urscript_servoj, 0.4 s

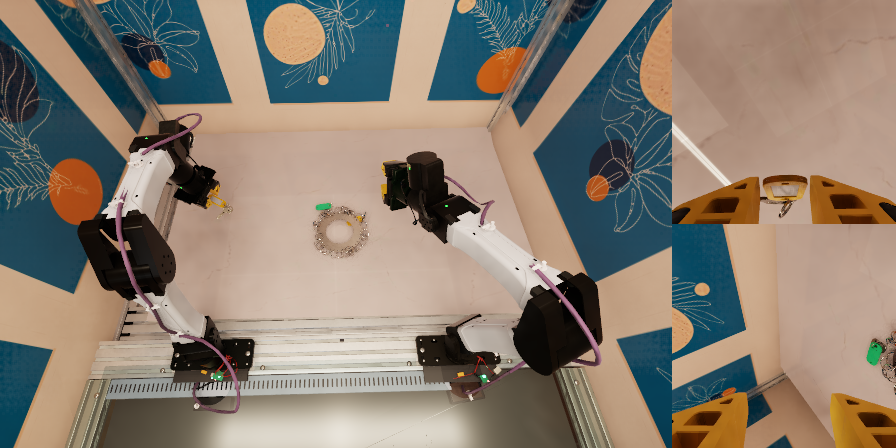R joints 24 76 56 -10 0 102, 380 -137 222, 79 35 -50, -53 -2 -85, 40. L joints 7 104 93 -68 6 -58, 381 332 150, 20 -8 -98, 88 -42 22, 21. Camera -114 -10 849, 50 0 -87, -2 -100 -1
servoj([0.4154, 1.3227, 0.9738, -0.1690, -0.0044, 1.7718]) # right
rq_move(146) # right
servoj([0.1175, 1.8119, 1.6235, -1.1853, 0.1091, -1.0142]) # left
rq_move(198) # left

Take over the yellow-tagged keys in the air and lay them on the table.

rq_move(145) # right
servoj([0.2732, 2.0102, 1.7513, -1.4078, 0.1774, -0.7959]) # left
rq_move(234) # left
